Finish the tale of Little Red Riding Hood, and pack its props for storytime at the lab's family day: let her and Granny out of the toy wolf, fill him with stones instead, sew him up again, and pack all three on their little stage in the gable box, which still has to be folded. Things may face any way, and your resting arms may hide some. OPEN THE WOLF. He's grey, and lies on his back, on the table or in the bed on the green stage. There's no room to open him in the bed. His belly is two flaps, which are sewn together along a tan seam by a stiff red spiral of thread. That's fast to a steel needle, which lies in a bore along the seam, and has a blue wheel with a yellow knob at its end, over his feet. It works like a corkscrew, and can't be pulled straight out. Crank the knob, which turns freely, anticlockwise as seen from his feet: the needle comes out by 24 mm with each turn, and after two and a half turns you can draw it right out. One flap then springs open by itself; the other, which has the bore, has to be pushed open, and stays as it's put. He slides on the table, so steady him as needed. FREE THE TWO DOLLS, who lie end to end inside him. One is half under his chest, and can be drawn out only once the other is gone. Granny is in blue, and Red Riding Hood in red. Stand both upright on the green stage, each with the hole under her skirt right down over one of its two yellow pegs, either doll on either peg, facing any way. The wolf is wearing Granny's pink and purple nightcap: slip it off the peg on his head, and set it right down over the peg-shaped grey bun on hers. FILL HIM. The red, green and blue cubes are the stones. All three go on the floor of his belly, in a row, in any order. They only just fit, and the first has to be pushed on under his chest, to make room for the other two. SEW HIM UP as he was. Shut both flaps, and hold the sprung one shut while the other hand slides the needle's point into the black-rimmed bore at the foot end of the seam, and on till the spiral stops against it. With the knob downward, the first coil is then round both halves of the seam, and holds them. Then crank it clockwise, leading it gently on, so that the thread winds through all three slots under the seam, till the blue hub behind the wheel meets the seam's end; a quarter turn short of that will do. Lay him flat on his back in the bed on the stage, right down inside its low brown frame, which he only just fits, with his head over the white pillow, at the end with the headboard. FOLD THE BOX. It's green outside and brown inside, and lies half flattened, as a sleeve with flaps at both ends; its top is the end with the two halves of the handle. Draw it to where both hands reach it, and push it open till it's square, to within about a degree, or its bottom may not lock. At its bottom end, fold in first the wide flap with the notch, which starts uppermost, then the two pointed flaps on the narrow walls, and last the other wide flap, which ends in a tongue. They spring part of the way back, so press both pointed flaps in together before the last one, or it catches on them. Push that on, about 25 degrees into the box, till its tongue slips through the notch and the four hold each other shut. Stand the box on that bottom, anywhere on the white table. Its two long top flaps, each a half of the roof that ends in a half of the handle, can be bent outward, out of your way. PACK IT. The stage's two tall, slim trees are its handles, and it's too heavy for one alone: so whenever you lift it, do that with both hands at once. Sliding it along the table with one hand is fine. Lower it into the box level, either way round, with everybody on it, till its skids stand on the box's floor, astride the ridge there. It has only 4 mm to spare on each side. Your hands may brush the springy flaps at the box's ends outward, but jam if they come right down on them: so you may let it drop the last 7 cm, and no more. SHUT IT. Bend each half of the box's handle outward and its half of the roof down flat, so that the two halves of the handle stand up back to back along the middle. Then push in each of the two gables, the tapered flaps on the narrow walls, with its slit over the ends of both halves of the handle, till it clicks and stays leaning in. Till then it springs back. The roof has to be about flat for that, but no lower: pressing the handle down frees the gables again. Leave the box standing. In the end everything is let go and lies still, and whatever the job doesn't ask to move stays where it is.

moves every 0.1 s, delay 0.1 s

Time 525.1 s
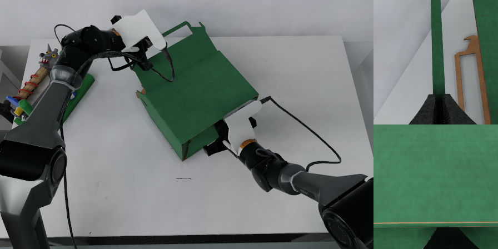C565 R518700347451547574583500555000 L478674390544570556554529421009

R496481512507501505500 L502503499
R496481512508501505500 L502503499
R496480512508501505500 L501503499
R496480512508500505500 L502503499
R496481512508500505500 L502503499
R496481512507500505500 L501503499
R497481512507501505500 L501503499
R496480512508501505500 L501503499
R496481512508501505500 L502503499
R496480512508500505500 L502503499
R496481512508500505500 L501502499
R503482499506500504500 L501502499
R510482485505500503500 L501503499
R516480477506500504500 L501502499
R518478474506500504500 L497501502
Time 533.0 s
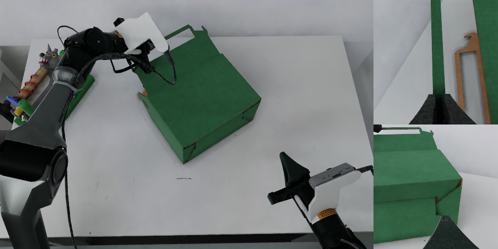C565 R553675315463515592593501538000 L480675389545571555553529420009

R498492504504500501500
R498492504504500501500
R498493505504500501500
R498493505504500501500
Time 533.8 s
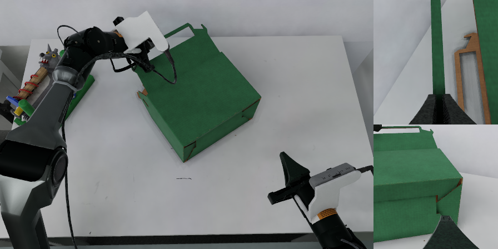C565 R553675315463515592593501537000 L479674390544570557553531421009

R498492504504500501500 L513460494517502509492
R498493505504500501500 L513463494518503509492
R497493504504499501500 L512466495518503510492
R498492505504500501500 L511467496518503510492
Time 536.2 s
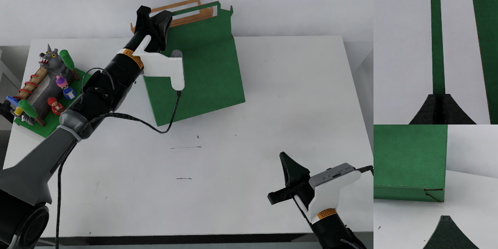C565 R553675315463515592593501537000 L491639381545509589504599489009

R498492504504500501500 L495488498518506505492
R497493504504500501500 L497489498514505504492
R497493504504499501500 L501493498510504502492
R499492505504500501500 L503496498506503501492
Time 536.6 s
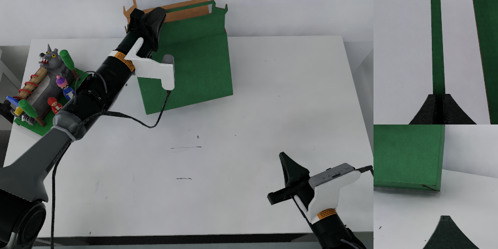C565 R553675315463515592593501538000 L488637381548498588499600503009

R499492505504500501500 L504497498504503500492
R498492504504499501500 L504498499504502500492
R498492504504500501500 L504498499504502500492
R497492504504499501500 L504497499503502500492
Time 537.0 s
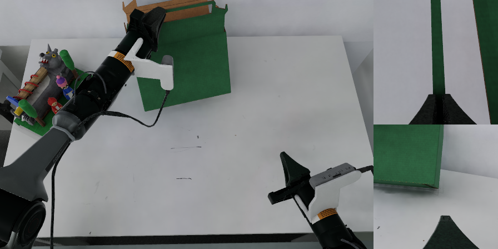C565 R553675315463515592593500537000 L489637381549497587498600504009

R497493504504499501500 L504497499503502499492
R498493505504500501500 L504497499503502499492
R498492504504500501500 L504497499503502499492
R498492504504500501500 L504497499503502499492
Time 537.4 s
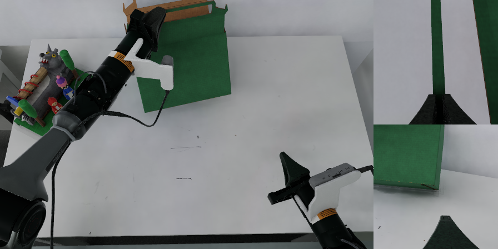C565 R553675315463515592593500538000 L489637381549497587497600505009

R498492504504500501500 L504497499503502499492
R498493505504500501500 L503497499503502499492
R498493505504500501500 L504497498503502499492
R498492504504500501500 L503497499502502499492
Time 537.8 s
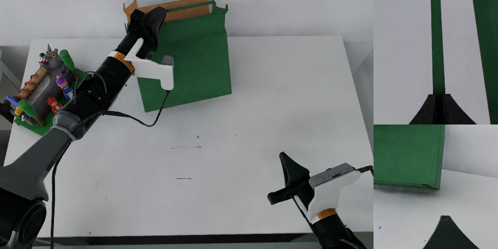C565 R553675315463515592593501537000 L489637381549497587498600505009

R498491504504499501500 L502498499
R498492504504499501500 L502498499
R498493505504499501500 L502498499
R497493504504499501500 L502498499
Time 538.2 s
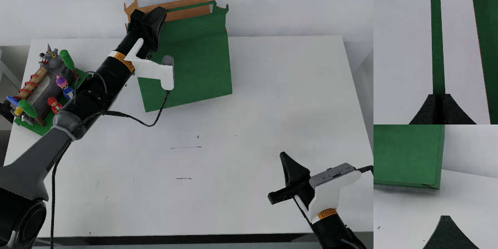C565 R553675315463515592593500537000 L489636381549496587498600505009

R497492504504500502500 L502498499
R497491504504500502500 L502498499
R498491504504500501500 L502498499
R499492505504500501500 L502498499
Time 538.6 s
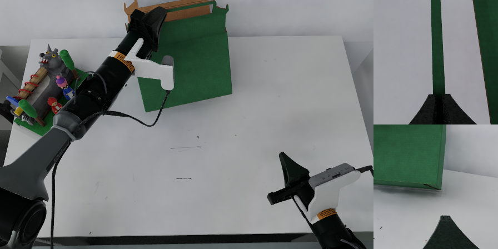C565 R553675315463515592593501538000 L489636381550496587498600505009

R498493505504500501500 L502498499
R498493505504500500500
R498492504504499501500
R499491504505500501500
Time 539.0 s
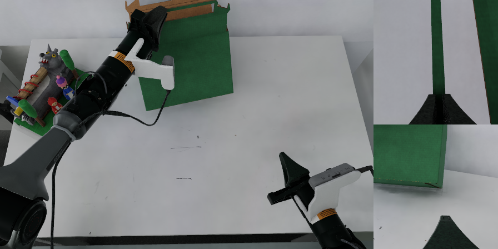C565 R553675315463515592593501537000 L489636381550495586499600507009

R498492504504500501500
R498492504504499501500
R498493505504500501500
R498493505504500501500
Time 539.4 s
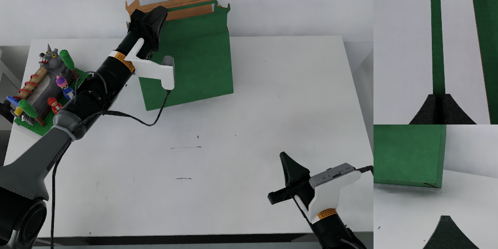C565 R553675315463515592593501537000 L490636381550495586499600507009

R497492504504499501500
R498491504505500501500
R498491504504500501500
R498492504504499501500
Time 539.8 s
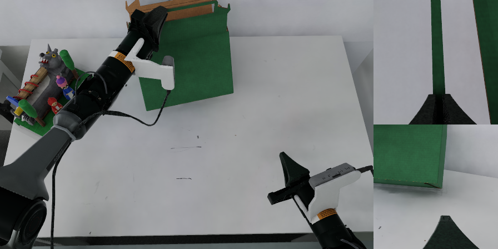C565 R553675315463515592593501538000 L490636381551495586499600507009

R499492505504500501500
R498493505504500501500
R497493504504499501500
R498492504504499501500
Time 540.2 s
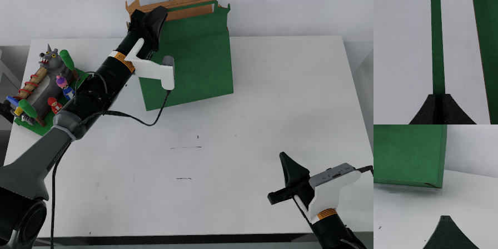C565 R553675315463515592593501537000 L490636381551495586499600507009

R498491504504500501500
R497492504504500501500
R497493504504500501500
R499493505504500501500
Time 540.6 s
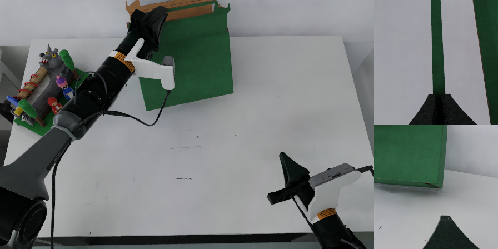C565 R553675315463515592593501538000 L490636381551495586499600507009

R499492505504500501500
R498492505504499501500
R498492504504499501500
R497492504504499501500
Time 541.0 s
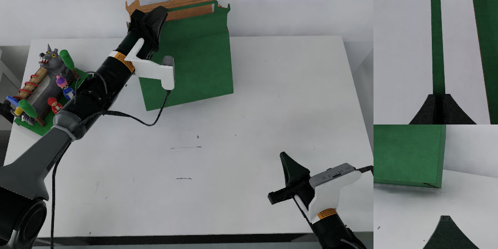C565 R553675315463515592593501537000 L490636381551495586499600507009

R497492504504499501500
R497492504504500501500
R497492504504500501500 L499503500
R498493505504500501500 L499505500
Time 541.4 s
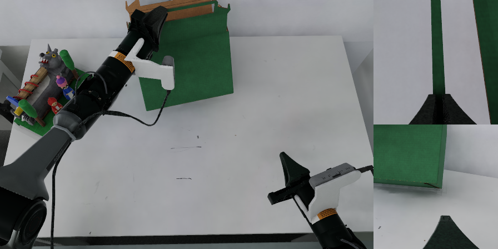C565 R553675315463515592593501538000 L490636381551495586499600507009

R499493505504500501500 L499508500
R499492505504500501500 L498509500
R498491504504499501500 L497506501
R498491504504499501500 L498503501
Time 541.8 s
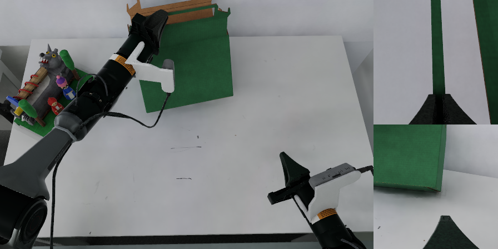C565 R553675315463515592593500537000 L490638380551494586499600507009

R497492504504499501500 L498503501
R497493504504499501500 L498503501
R497492504504500501500 L500505494500499501492
R497492504504500502500 L502507486
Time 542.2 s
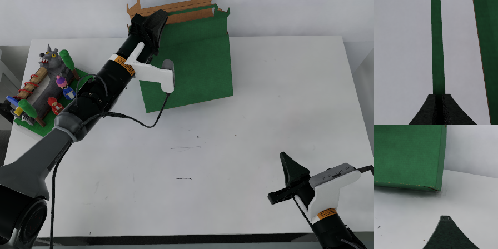C565 R553676315463515592593500537000 L489638380551494586499600508009

R498492505504500501500 L504509480
R499492505504500501500 L506511477
R499492505504500501500 L507512476499499502492
R498492505504500501500 L507514476
